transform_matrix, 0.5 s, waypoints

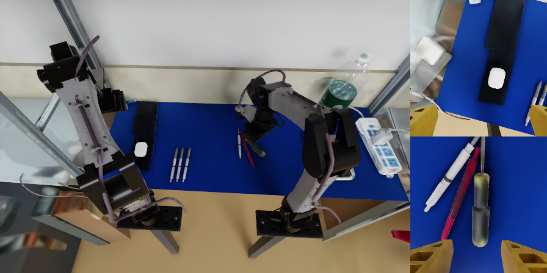R 289 -130 87, 4 1 -100, 66 -75 2, 38. L 241 353 278, 39 10 -91, 26 -97 0, 76. Camera -198 32 828, 54 3 -84, 5 -100 -1
right matrix: 0.753 0.657 0.042 0.289 0.657 -0.753 0.008 -0.130 0.037 0.021 -0.999 0.087; gripper: 0.038
left matrix: 0.882 0.256 0.395 0.241 0.235 -0.967 0.101 0.353 0.407 0.004 -0.913 0.278; gripper: 0.076

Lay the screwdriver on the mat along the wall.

right matrix: 0.765 0.643 -0.007 0.288 0.643 -0.765 -0.001 -0.132 -0.006 -0.004 -1.000 0.072
left matrix: 0.882 0.256 0.396 0.241 0.235 -0.967 0.101 0.353 0.409 0.004 -0.913 0.278; gripper: 0.077
